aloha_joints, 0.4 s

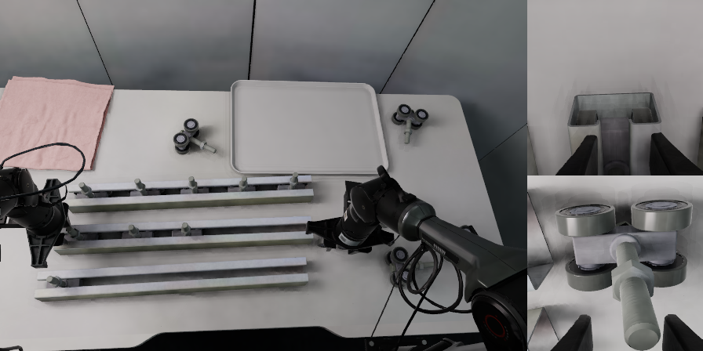R joints 22 97 -47 1 50 30, 228 -209 67, -9 1 -100, -16 -99 1, 39. L joints 9 99 -46 -1 42 -82, 264 348 54, 0 0 -100, 100 2 0, 30. Camera 28 22 843, 42 -9 -90, -3 -100 9
[0.156, 1.731, -0.806, -0.013, 0.734, -1.430, 0.30, 0.387, 1.690, -0.823, 0.026, 0.876, 0.532, 0.39]

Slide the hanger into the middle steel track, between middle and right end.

[0.159, 1.765, -0.796, -0.019, 0.718, -1.425, 0.30, 0.402, 1.634, -0.802, -0.088, 0.788, 0.633, 0.40]
